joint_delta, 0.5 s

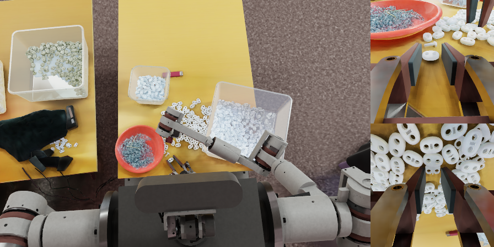R joints 132 -105 -147 -72 8 102 -102, 389 31 19, 32 -11 -94, 34 94 0, 19. L joints -60 -115 157 -56 100 101 -115, 250 53 16, 77 50 -39, 54 -84 0, 26. Camera 4 3 1302, 30 -1 -95, -6 -100 -1

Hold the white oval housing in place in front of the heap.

R500500500499499500500486 L499500500501500501498489
